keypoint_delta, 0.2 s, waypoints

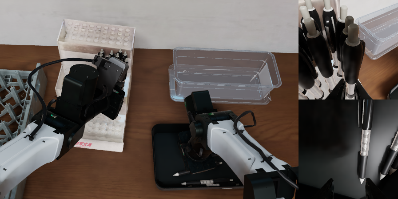R 178 818 345, -4 99 12, 28 13 -95, 32. L -10 680 473, 49 44 75, 84 0 -54, 9. Camera 879, 8 84 54, 100 -9 0

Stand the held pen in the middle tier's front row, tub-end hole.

R500500501500500503503501495 L498501501494500503509501493
